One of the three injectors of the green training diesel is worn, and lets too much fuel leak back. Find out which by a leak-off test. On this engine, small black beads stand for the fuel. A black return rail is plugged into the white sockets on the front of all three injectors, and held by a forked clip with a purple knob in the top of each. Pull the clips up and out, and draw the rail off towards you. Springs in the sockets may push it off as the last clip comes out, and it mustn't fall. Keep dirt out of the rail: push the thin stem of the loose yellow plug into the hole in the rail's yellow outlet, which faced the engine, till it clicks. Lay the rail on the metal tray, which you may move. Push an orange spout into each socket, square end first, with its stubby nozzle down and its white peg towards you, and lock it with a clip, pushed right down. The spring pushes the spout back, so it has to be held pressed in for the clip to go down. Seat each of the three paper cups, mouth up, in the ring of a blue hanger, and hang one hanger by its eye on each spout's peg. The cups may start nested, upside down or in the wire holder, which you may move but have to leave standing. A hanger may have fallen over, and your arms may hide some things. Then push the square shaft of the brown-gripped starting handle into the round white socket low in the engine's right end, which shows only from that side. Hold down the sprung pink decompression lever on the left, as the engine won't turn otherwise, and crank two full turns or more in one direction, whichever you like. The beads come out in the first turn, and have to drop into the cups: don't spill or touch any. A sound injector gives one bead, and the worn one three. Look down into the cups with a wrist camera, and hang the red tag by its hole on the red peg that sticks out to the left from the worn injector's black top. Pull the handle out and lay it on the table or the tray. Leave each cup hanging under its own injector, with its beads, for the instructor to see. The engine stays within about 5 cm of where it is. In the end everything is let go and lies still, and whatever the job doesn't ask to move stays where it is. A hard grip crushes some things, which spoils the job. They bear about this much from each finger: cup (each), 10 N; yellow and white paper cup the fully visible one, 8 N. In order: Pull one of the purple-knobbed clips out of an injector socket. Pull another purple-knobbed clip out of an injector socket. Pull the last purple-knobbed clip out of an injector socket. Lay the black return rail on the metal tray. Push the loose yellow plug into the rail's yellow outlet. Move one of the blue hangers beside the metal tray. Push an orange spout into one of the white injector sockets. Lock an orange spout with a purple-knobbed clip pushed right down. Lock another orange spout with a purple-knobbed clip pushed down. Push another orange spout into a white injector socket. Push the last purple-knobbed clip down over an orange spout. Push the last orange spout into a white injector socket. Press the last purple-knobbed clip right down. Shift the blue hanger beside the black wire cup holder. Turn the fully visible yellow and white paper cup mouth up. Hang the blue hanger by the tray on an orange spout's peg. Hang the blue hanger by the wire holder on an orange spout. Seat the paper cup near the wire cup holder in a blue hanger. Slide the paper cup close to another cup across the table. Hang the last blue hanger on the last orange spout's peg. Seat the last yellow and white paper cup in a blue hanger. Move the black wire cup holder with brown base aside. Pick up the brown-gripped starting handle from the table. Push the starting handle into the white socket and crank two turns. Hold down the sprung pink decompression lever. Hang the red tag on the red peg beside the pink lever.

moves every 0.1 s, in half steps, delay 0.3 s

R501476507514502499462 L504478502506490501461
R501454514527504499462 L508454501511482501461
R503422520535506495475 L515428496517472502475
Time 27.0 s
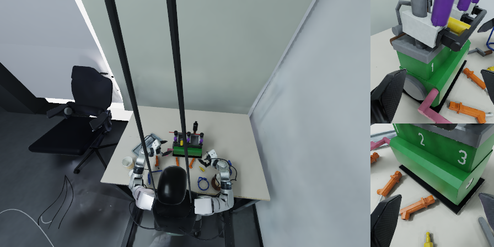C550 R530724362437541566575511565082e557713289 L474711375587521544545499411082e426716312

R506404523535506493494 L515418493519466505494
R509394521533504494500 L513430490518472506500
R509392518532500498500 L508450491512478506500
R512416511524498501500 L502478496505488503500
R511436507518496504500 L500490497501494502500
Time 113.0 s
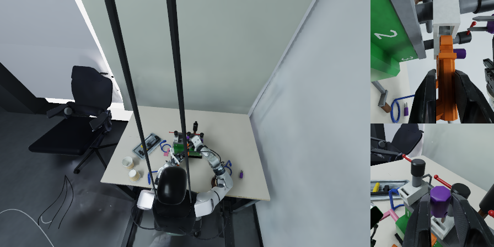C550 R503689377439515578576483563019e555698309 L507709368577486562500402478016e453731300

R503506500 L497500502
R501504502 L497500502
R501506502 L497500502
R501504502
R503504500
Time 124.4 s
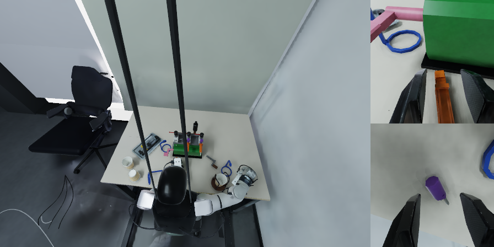C550 R599744334520596521429499571040e565689293 L484743368488536593599502512037e450731300

R514516514514468489500 L502522493483506495500
R512518516513474490500 L502526493488504497500
R514526517509482493500 L502526493495502497500
R510538515505490496500 L502532493
R512526508 L505520493
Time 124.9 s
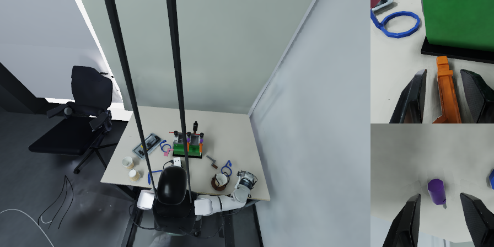C550 R601747334521592533416499554040e566690289 L483748366491549587600501510037e450731300

R512512498 L505508496
R509504495 L504500499
R503502500
R503504498499500498460 L504500499500502500463
R500502500500500500460 L503500500500502500463
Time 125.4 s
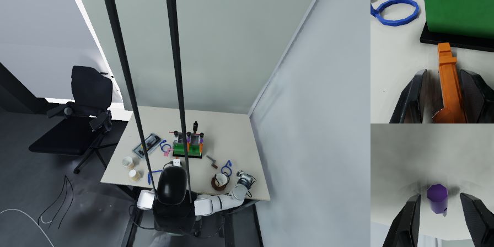C550 R603752337520590538413499549040e565693291 L483752365491551586600500510037e450732299

R500502500500500500474 L503500500500502500477
R502502499500500500481 L502502499498502501483
R500502500500500500481 L502502499498502501483
R500502500500500500481 L502502499500500500483
R500484500 L500484500
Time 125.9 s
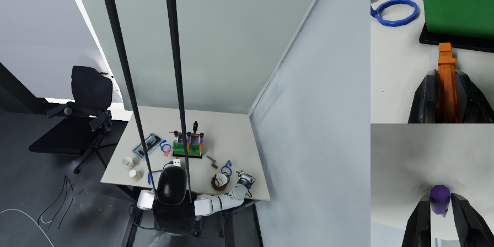C550 R603752337521590538413500549020e565693291 L484752365492550586600500509017e450732299

R498466501 L500466500
R498450501 L500450500
R498444504e507456492 L498442501
R495462504e503466495 L498462501
R496486498 L498480501
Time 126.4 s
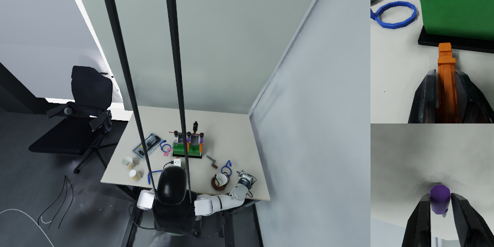C550 R603749336521591537413501549020e565692291 L484749365492551586600501508017e450731299

R496504498 L500492503
L500492503
R501494502 L500492503
R501496502 L500492503
R501496502 L500494503
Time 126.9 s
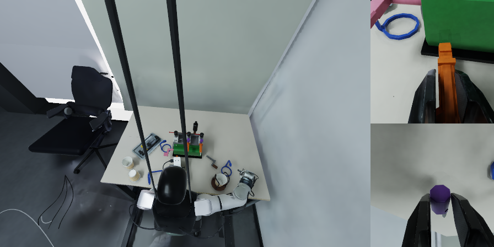C550 R603744336521591537413500548020e566687290 L484744365492551586600502508017e450731301

R503496500
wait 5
R479472499499506508490 L487480500498504484490
R457444501499512518490 L476462501495508465490
R431420503498518530490 L467444500496514447490
R413418510499518537490 L465438497496514437490
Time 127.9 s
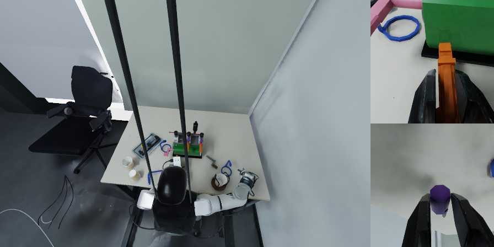C550 R603742337521590537413499550020e566685290 L484743365493551586600498509017e449731300

R412426508499516537490 L474434493495516430490
R421434506499516534490 L481436492497516428490
R434444507501514530490 L491440489500518426490
R437448511502512529490 L497444490502518425490
R441452509501512527490 L507448489503520423490
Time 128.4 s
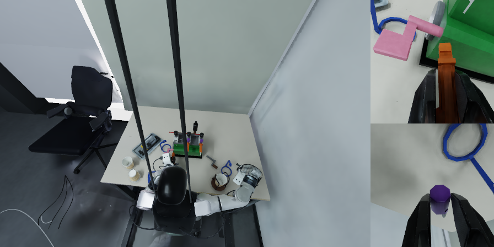C550 R591727337509594534423485562020e566679288 L478732365522550584591459501017e441731298

R436452512500512528490 L512450493504520425490
R424444514499518534490 L517454502506520427490
R411438520499520541490 L520456509506520427490
R401434520499524547490 L518458526508516427490e535508508
R392432524499526550490 L515458539510514426490e545506521
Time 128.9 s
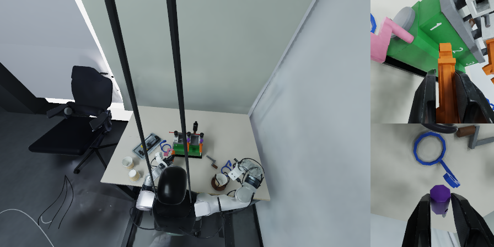C550 R578713339496594534436471571020e565674287 L481719363559522578549414487017e439731292

R390434526499526550490 L507468541508508443490
R391436527499528550490 L502480534506506459490
R393440529499528550490 L499492518503502478490
R396444529497528548490 L501498507500502490490
R394450530497526548490 Le518502501
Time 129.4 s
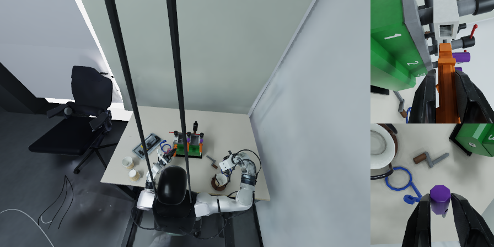C550 R560700344476590537460456581020e565670284 L484710370567487573505403478017e445732295

R394454533497526548490 Le518502501
R396460534497528548490 L500504500
R398464535497530548490 L500508500
R397470538497530548490 L502504499
R394474540497530548490
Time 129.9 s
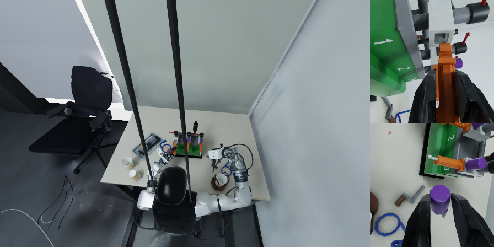C550 R539689351456578544495449586020e564671288 L484708372566481573498403477017e448732296

R394482543496530549490 Le518502501
R397486544494532548490 Le521502501
R402494544496530547490
R408496542496528544490
R412500544499528541490
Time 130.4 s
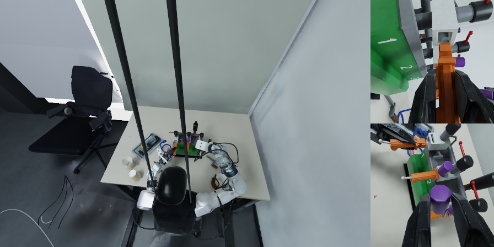C550 R514683361441558556536457583020e560675302 L485709371567482572498403477017e448732296

R414504545499528541490
R413512551499528544490
R409516556500530546490
R426514548503524539490 Le517500502
R441506539504520530490 Le518500504
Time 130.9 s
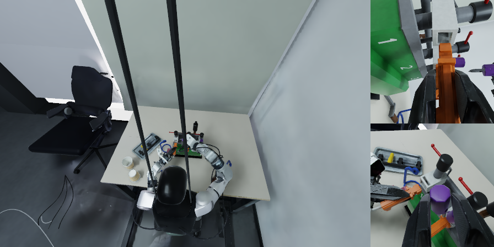C550 R493687371439541568564475573020e549685317 L484709371567482572499403477017e450732296

R470494524506512518490
R479490509505504509490
R491486502505500503490
R488488497
R486488496504496502490
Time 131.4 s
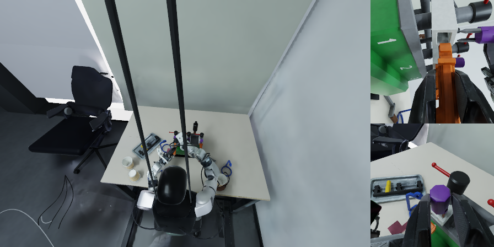C550 R483691379443531576577489563020e539695323 L484709372567482572499403477017e452732297

R486486496504496502490
R489488496504496502490
R492490496
R495494497
R496496498
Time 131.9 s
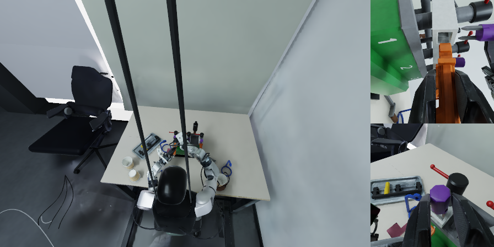C550 R483691379443530576577489562020e538695323 L484709371567482572499403477017e452732297

hold
hold
hold
hold
R503504500 L495500507500498503490
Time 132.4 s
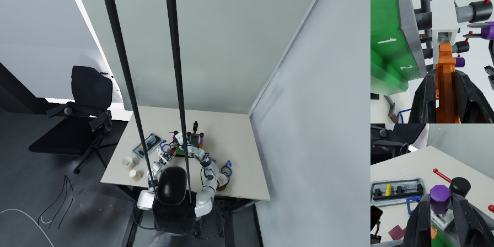C550 R482690379442529576577488563020e538695323 L484709371567482572499403477017e452732297

R503506500 L490498510499496506490
R506508501501502502490 L491498507498496504490
R508512501 L494500505
R506508501 L496498501
R506504501 L497496500
R504504502 L497496500
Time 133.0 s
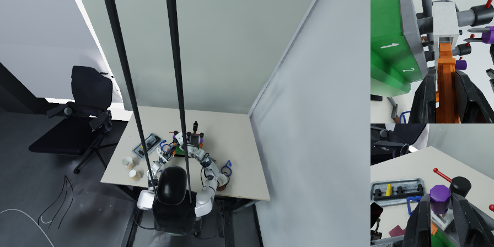C550 R482690378442528576577489563020e538695323 L483709373566485574502402479017e452732297

R504504502 L499496498
R504504502 L499496498
R504506502
R504506502
R503504500
